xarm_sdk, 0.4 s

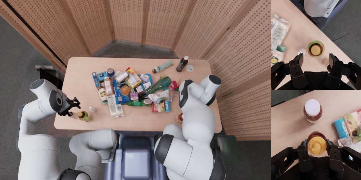R 280 -372 191, -12 6 -99, 36 93 1, 38. L 186 431 255, -17 -17 -97, -70 72 0, 57. Camera 3 18 1154, 36 1 -93, 3 -100 0
right.set_servo_cartesian([280.4, -371.9, 191.1, 179.4, -7.8, 159.1])
right.set_gripper_position(378)
left.set_servo_cartesian([186.5, 431.3, 254.9, 179.9, -13.8, -135.8])
left.set_gripper_position(572)

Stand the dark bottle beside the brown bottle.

right.set_servo_cartesian([231.3, -464.4, 157.8, 179.8, -8.0, 139.8])
right.set_gripper_position(0)
left.set_servo_cartesian([186.5, 431.3, 254.9, 180.0, -13.7, -135.8])
left.set_gripper_position(568)
